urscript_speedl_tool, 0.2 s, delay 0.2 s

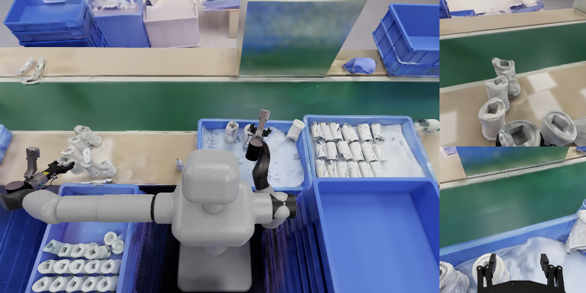R 225 1053 669, 28 53 80, 95 -1 -32, 69. L -742 1093 481, 21 59 78, 97 -3 -24, 56. Camera 1237, 1 88 47, 100 -1 0

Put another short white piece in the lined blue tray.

speedl(in_tool([0.000, 0.000, 0.000, 0.00, 0.00, 0.00]), a=5) # right
rq_move(0) # right
speedl(in_tool([0.186, 0.014, -0.112, 0.00, -0.37, 0.00]), a=5) # left
rq_move(202) # left
